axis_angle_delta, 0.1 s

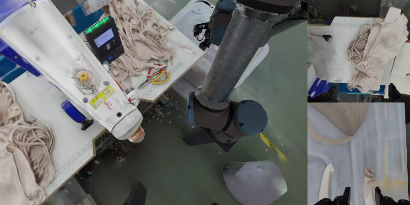R 351 -605 -82, 0 0 -100, 0 100 0, 46. L 375 362 418, 48 0 -88, -2 100 -1, 88. Camera 144 8 751, 20 -20 -96, -69 -72 0

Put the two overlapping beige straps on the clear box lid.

right position: -0.1 0.0 -0.4; rotation: -0.78 -0.17 0.61 0.1; gripper: 4.6
